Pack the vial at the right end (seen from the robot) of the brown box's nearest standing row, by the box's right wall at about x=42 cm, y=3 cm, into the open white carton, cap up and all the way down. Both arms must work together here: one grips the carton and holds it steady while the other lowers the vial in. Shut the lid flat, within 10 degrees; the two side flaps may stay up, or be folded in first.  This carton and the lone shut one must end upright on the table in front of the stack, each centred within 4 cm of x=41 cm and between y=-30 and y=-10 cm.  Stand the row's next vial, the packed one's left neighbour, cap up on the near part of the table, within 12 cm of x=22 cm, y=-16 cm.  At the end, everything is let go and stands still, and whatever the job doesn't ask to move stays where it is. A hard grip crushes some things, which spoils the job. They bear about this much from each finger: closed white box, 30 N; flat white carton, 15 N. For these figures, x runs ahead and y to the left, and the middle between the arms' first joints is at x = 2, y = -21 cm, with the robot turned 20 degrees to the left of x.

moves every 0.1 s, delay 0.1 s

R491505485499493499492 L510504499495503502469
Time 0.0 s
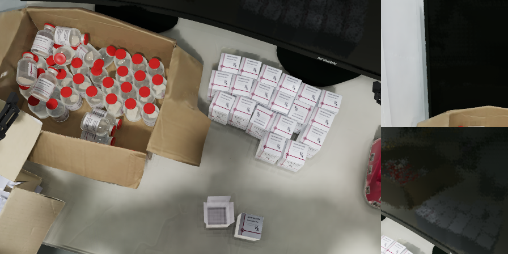C573 R585661319473559577595502531062e588648222 L424659312519527595598499481062e441651195

R482509471498486498492 L519507499491506504469
R474515454496479497494 L531510498486511508479
R468517445496474496500e517496472 L538514497481513510495e458488513
R469517446495475497500e516495473 L542514498480515512500e453484525
R475516451496479497500 L536514497481515514500
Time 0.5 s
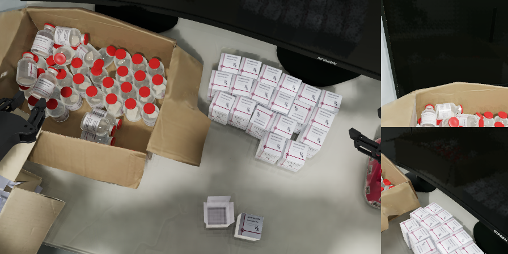C573 R572667300453563561579500561055e592647214 L440665311530550581594499466032e432648201

R484511468497486498500 L538513498481515513500
R490506481498492499500 L539512498481515512500
R496502492500497499500 L532509500484513509500
R499501497 L525506501488510507500
Re506497495 L515503501493506505500
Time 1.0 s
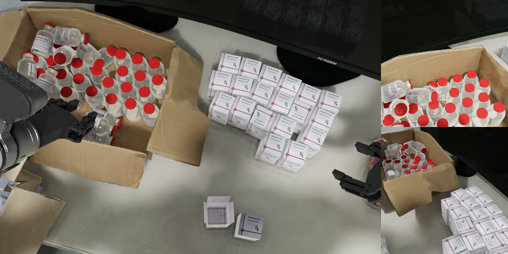C573 R566671288445567550567500575055e594646209 L459672309535578551583500444032e420639224

Re507496495 L508501501497503503500
hold
hold
hold
hold
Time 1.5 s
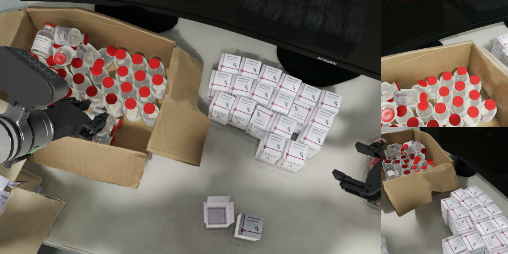C573 R566671288445567550567500575055e595646208 L462673309534582546580500440032e421636231

hold
hold
hold
hold
R491509488499493500500 L504503502499506501500
R482517477499487500500 L508506505498512502500
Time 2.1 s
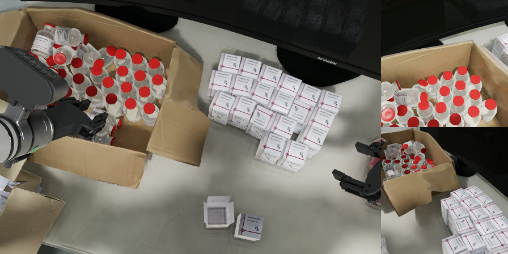C573 R565671288444567549565499576055e595646207 L462674309534582545579500439032e421636232

R472527463498481500500 L514507510497520503500
R466533456499477499500 L517509512496525505500
R467533455498477499500 L517507512497522504500
R472531457498479499500e499498486 L516505511498519503500
R481522468498485500500e505496488 L511503508498512502500
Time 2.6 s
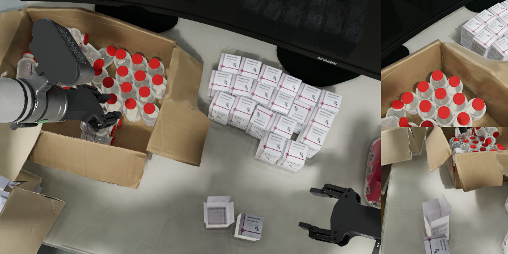C573 R550685268432569524532499595055e592647202 L468679313541588526553500415032e423627244

R491514479498491500500 L507500505499507501500
R497507491500495500500 L504499502500503500500
R500503497 L502499501
L502499501
hold
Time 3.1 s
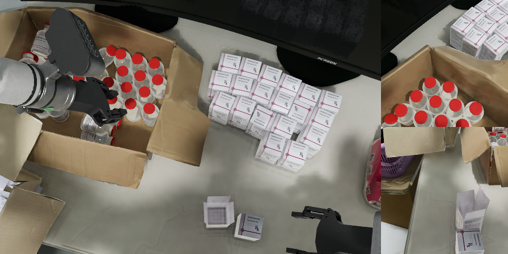C573 R546690261429569515520500598055e592646200 L470680315541589521545500411032e425624249

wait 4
R484510503498500494500
R469520505497500488500
R457524509499499488500
R457529510499500488500e483507512
R468523508500500494500e497502507
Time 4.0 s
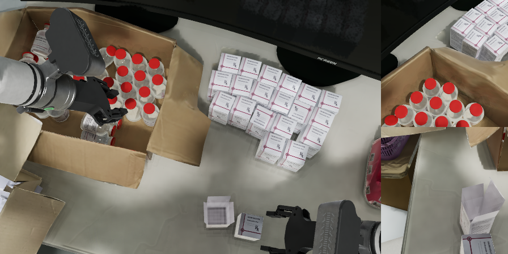C573 R534700262441580511521502598055e585649202 L470680315542588521545500411032e425624249

R483517507
R496511503
R497502501e503499500
Re504499500
hold
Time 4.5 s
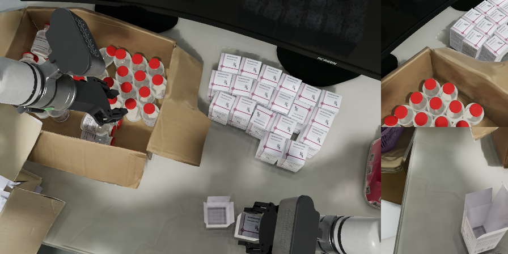C573 R528706264444582512521500598055e585650204 L470680315542588521545500411032e425624249

hold
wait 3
R499499500500500500495
R499499500500500500495
R499500500500500500493
R500500500500500500493
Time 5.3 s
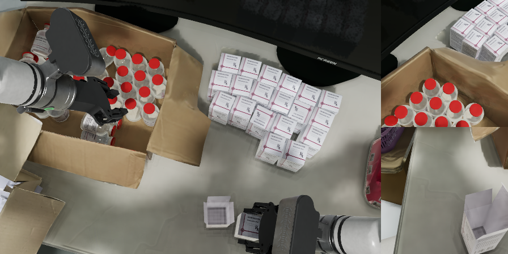C573 R528706264444582512520500598050e585649204 L470680315542588521545500411032e425624249

R500500500500500500493
R501500500500500499493
R501500500500500499493
R500500499500500500493
R500500499500500500493
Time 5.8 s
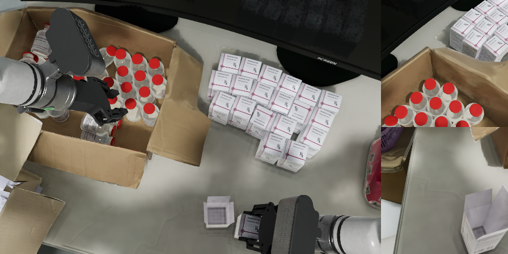C573 R528706264444582512520500598040e585650204 L470680315542588521545500411032e425624249

R500500500500500500495
R500500500500500500495
R500500500500500500506
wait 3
R515498502500504500500
R530495505500508500500
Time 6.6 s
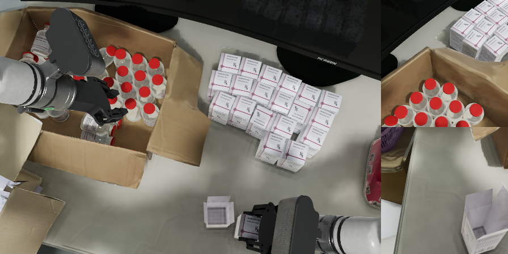C573 R529706264444582512521500598040e586649204 L470680315542588521545500411032e425624249

R529500504500506499500e524490491
R517504502500503500500e523491494
R509504501
R504502500
hold
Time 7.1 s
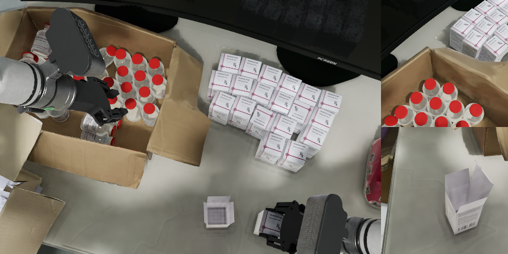C573 R538706266445582516529500596040e592646201 L470680315542588521545500411032e425624249

hold
R500500500500500500514
R500500500500500500514
R500500500500500500511
hold
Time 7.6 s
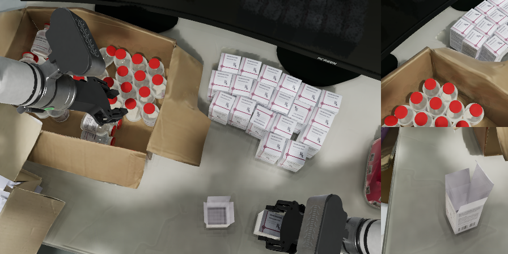C573 R538706266445582516528500596052e593646201 L470680315542588521545500411032e425624249

hold
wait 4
R508489498501500503500
R515477495502500506500
R510472499502494507500
R499471504501487509500
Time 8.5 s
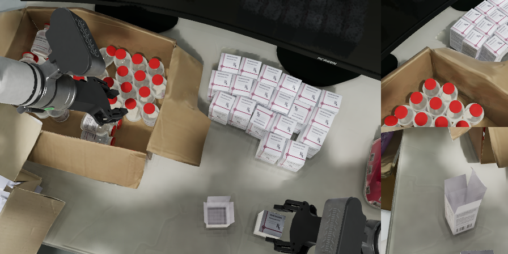C573 R541700265440578517527500596053e596644201 L470680315542588521545500411032e425624249

R485476512502482508500
R476483516502480507500
R478490512501484505500
R487496506501489503500
R494499501500494501500
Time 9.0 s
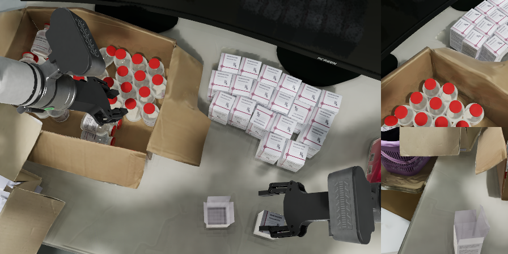C573 R533691270429570500500500600053e601642218 L470680315542588521545500411032e425624249

R498499500
hold
hold
hold
R486514499 L508511504
R473529499 L516523508
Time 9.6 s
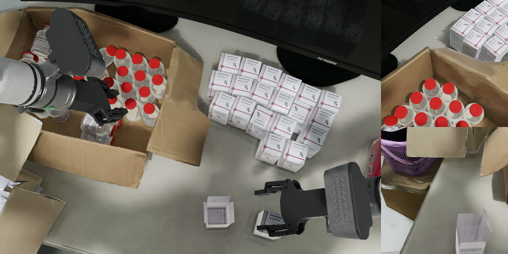C573 R532692270428570497497500600053e600642221 L471680315542588521545500411032e426624249

R464535499 L525536510
R462535500 L530541513
R469526500 L524537509
R478517501 L516531505
R489508502e502499502 L506523502
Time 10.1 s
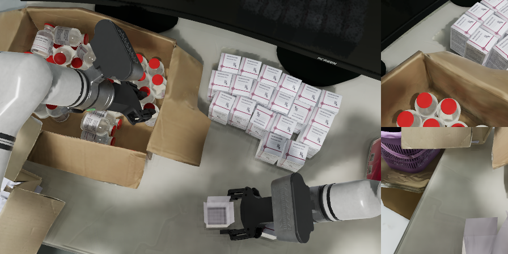C573 R517708269428570497496501600053e590647221 L482697321542588521545500411032e435627251

R495502501e509496502 L503516499
R501499502 L500508500
L499504499
hold
hold
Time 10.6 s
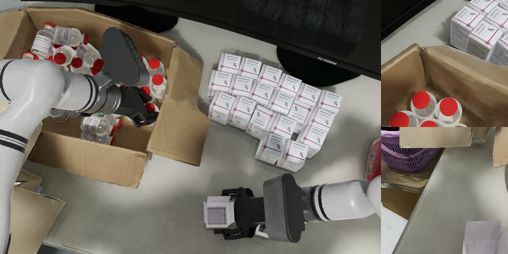C573 R515709269428570497496500600053e591647222 L483702321542588521545500411031e438628251

R500500500501501500495 L500501499500500500495
R500500500500501500495 L500501499500500500495
R500501500500500500493 L500501499500500500493
R500500500500500500493 L499500500500500500493
R500500500500500500493 L500500500500500500493
R500500500500500500493 L500500500500500500493
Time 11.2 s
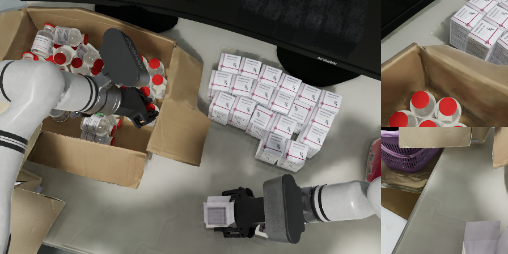C573 R515709269428570498497500600045e591647221 L483702321542588521545500411022e438629251

R500500500500500500493 L500500500500500500493
R500500500500500500495 L500500500500500500495
R500500500500500500495 L500500500500500500495
R500500500500500500506 L500500500500500500506
hold
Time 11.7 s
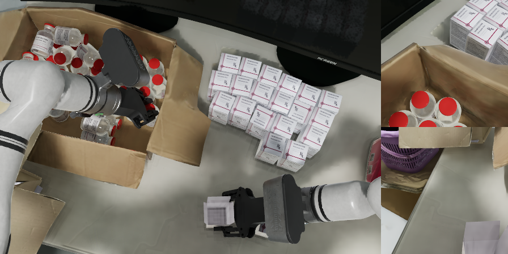C573 R515709269428570498497500600043e591647220 L483702321542588521545500411021e437628251

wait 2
R500497501500507500500 L500483500
R499495502500515500500 L500466500
R499498501500520500500 L497450499502504499500
R500501501500522500500e497501457 L496442495502508499500
R500504500500514500500e504497473 L495437488504512498500
R502506500501506500500 L496434483505516497500
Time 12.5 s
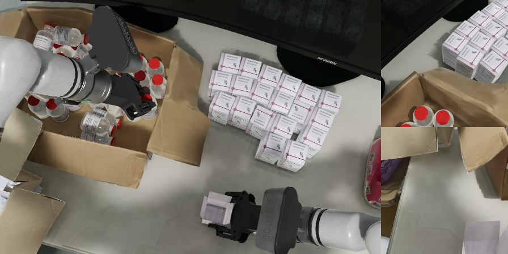C573 R514708270430569517525500597043e589648206 L483681318545587519537501407021e433624253

R502504501 L504453464505517496500
R501502499 L514470449506518496500
Re513495505 L520492435504518496500
Re515495506 L523501435503516496500
R502501501 L526505434503516496500
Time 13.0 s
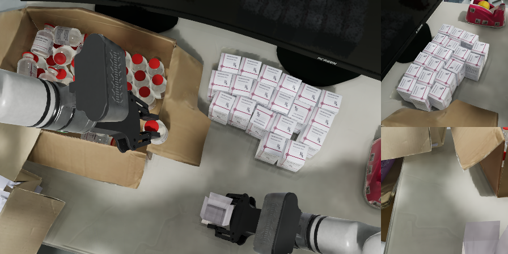C573 R514709270431569520528500596043e592647204 L489664295556582511507509401021e425626247

L527505435504516496500
L534516446504517496500
Re511496505 L541526457503518495500
Re512495506 L540525482503512496500
L534521500502507497500
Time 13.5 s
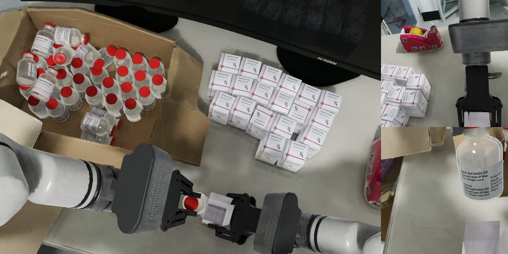C573 R514709270431569520528500596043e594646205 L506672269563578499477516404021e429638236

L523513514501503498500
L515505518
L502498503e495495505
L493493486e486498494
Re507497504 L488495482
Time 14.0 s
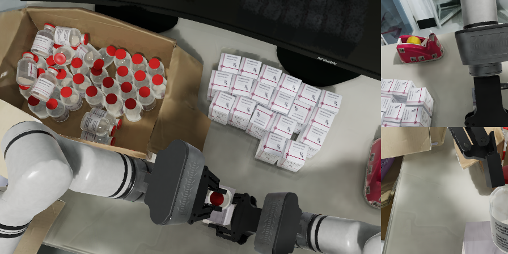C573 R514709271431569520528500596043e595646206 L514676271565576497474518405021e433639238

Re507497504 L489497487
L494498493
L498499499
L499500501
hold
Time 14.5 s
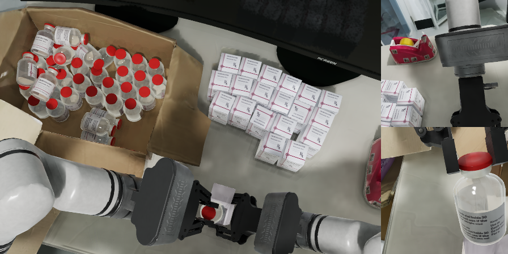C573 R514709271431569520528500596043e597645207 L511674266564576496473518405021e430640234

L501506503
L503512505500500499500
L505517504
L505518503
L503517502
L501515501
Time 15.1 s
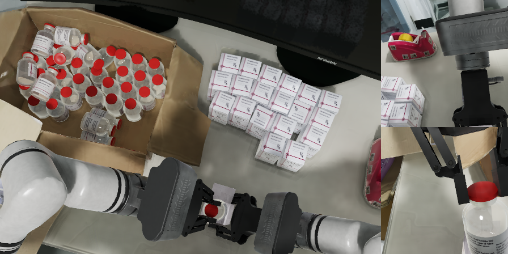C573 R514709271431569521528500596043e597645207 L513681268565576496473519405021e431641232

L500510500e494498498
L500506500e493497500
L497504501
L497504499
L497503498499500501500
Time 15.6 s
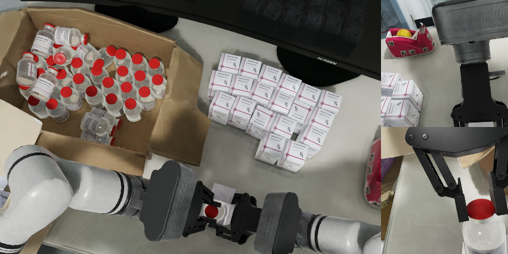C573 R514709271431569521528500596043e597645207 L513685268565576496473518405021e430641231

L497502499499500502500
L500502501497500506500
L502504502495500510500
L505506503494501512500e515483535
L508507503493501513500e519480537
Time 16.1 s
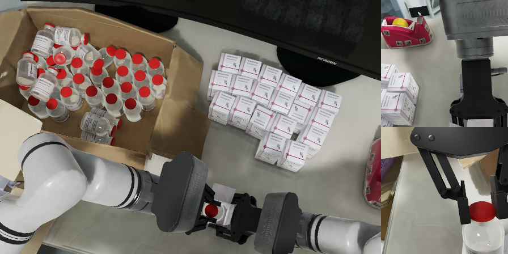C573 R514709271431569520528500596043e597645207 L513686268558581493473510404021e433639237

L507508503495502511500
L507509502497502508500
L504512502498501504500
L503514501
L501516500
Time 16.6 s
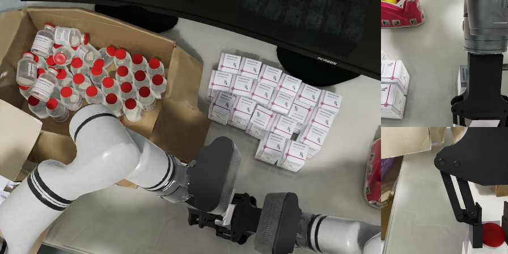C573 R514709271431569520528500596043e597645207 L516692270546588486471499404021e440633248

L501517499e496502497
L500515500e494500498
L499511502
L499507501
L500505500
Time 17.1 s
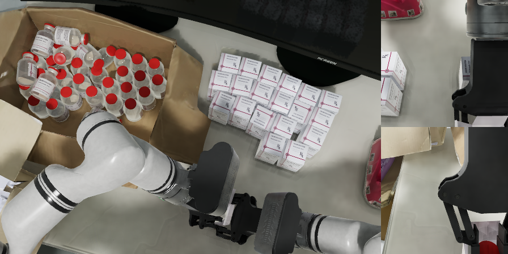C573 R514709271431569520528500596043e597645207 L516698270546588486471499404021e439634247

L500503500
hold
hold
hold
L500501500501500500514
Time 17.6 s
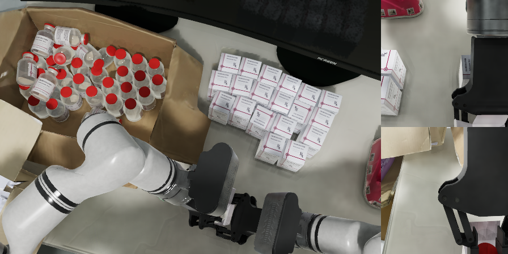C573 R514709271431569520528500596043e597645207 L516699270546588485471499404021e439634246

L500500500501500500508
hold
hold
hold
hold
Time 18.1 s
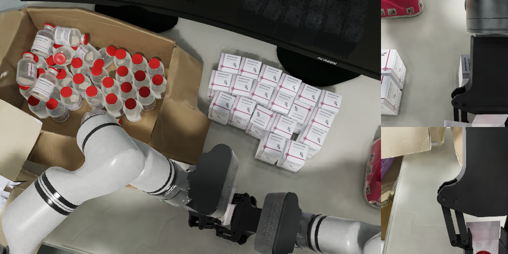C573 R514709271431569520528500596043e597645207 L516699270546588486471500404030e440634247

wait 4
L503487508500500501495
L507473517500500501495
L513472534500500501493
L514478547500500501493
L513502539501501501493
L510525525501501500493
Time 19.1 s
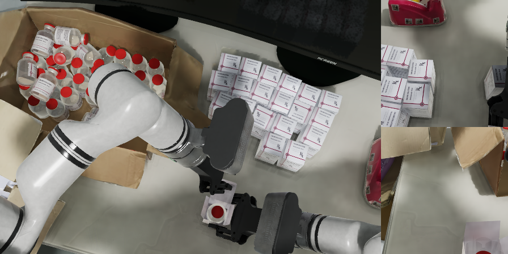C573 R514709271431569520528500596043e597645207 L521690285545588487472500404021e447625256

L502521498499500500493
L497504481499500500493
L492495471500501500494
L487493471500500501495e472507490
L487498470499500501495e474507489
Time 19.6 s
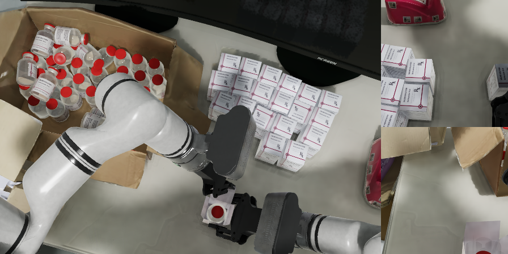C573 R514709271431569520528500596043e597645207 L521694280545588487471500404009e447628254

L488503473500500500495
L490513478500500500495
L492518484
L496517491
L499513494
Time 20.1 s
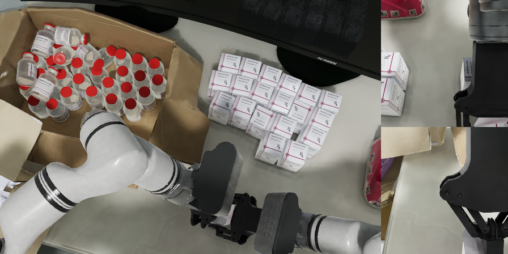C573 R514709271431569520528500596043e597645207 L516698270545588487472500404000e438632248

L500507498500500500506
L499503499
L500494499
L500487499
L500478502e497487512
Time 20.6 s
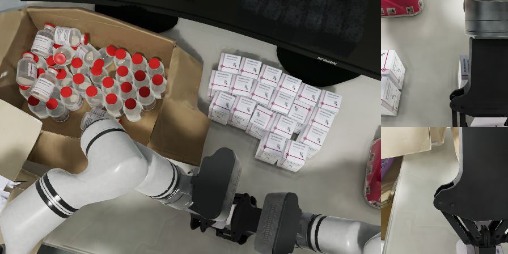C573 R514709271431569520528500596043e597645207 L517699269545588487472500404000e438633247

L500473503e497484514
L499483503
L499495501
L498501499
hold
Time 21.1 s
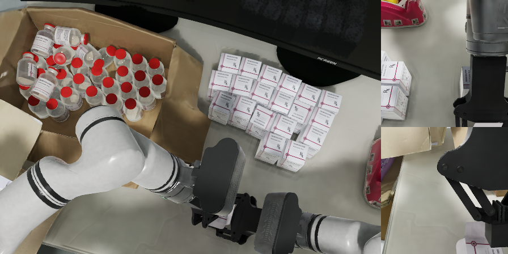C573 R514709271431569520528500596043e597645207 L517691270545588487472501404000e436629251

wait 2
L491487505499494501531
L484473512499489500531
R502496512 L473461523501483500523
R505492525 L464457528501478501506
R507492544 L454471535501477501500
R507495553 L447487539501477501500
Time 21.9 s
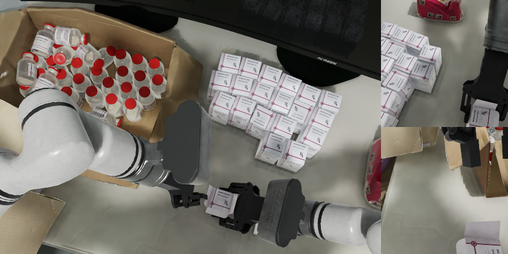C573 R516708278431570520528500596043e598644214 L505675279547588500499500400030e428624251

R506495555 L443499541500476501500
R504495550 L444502541500477500500
R499497538 L444505542500477500500
R494498528 L445506543500477501500
R491501517 L452511541500478501500
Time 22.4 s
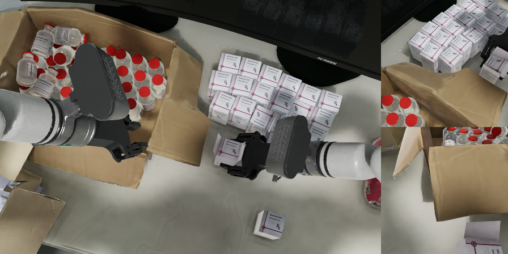C573 R520708301432570520528500596044e595641234 L478674300543588518539500408030e416621244

R491502512 L459515539500480500500
R493501505 L472513527500486500500
R496500502 L484508518501491500500
L495504509501496500500
L498502503
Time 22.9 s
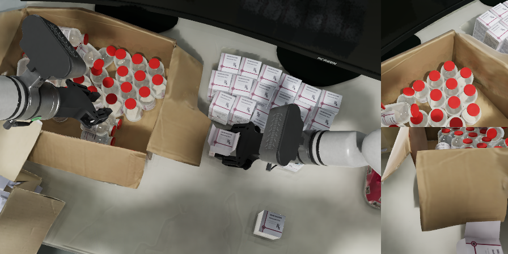C573 R517709305431569520528500596044e592640238 L463680314537588529562500421030e415621243

hold
hold
R499500500500500500514 L508511506
R500500500500500500511 L516523512
R500500500500500500507 L525534516
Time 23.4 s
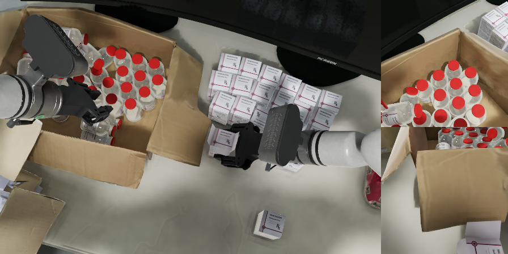C573 R517709305431569520528500596050e592640238 L464683316536589529563501422030e417622244

L529538520
R510490497 L523535514
R520480495 L517529509
R531473492 L508521504
R535470488 L505514501
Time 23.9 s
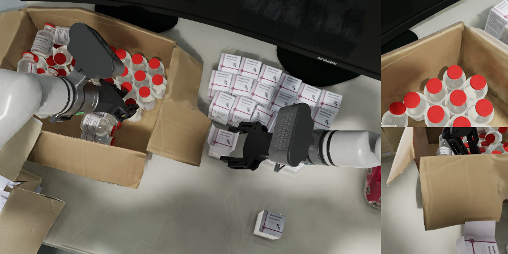C573 R522703303431569520528500596054e597639235 L472700323536588529562500422030e427627248

R540476476 L502507501
R543484465 L501503500
R544491456
R543492454
R543493452
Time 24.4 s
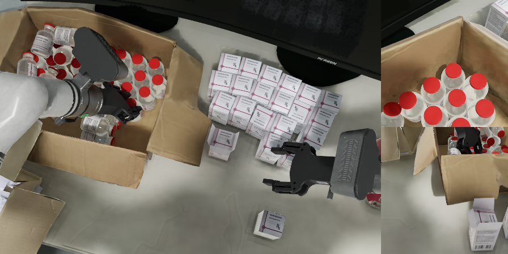C573 R541693288431569521527499596054e610634219 L473702323536588529562500422030e429628248

R542493451
R532496451e503490449
R523500451e496492451
R509502463
R501504476
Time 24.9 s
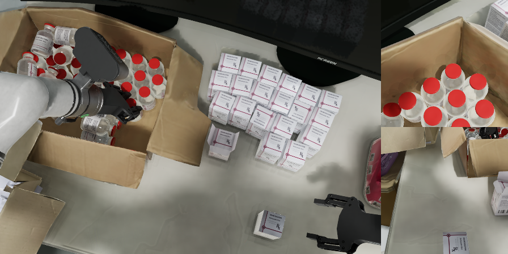C573 R556691265431570520528499596054e614629196 L473702323536588529562500422030e429628248

R498502490
R499501496
hold
hold
R484509504498501494500 L500500500500500500495
R469519509497501489500 L500500500500500500495
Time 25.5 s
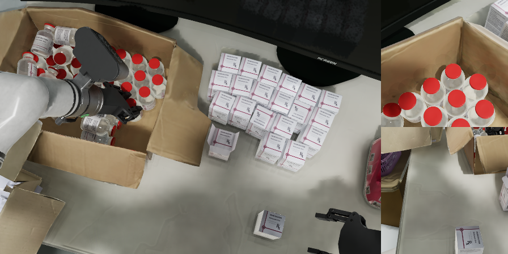C573 R555692261432571520529501596054e613629192 L473702323536588529562500422030e429628248

R459525513499498488500 L500500500500500500493
R459530515498498488500 L500500500500500500493
R469523512500498493500 L500500500500500500493
R480516508502498498500 L500500500500500500493
R494510503 L500500500500500500493
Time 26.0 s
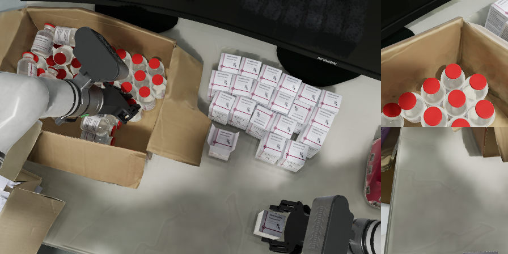C573 R539705265445582516528500596054e607638204 L473702323536588529562500422021e429628248

R497502501 L500500500500500500495
L500500500500500500495
L500500500500500500506
R500500500500500500495 L500483500
R500500500500500500495 L500466500
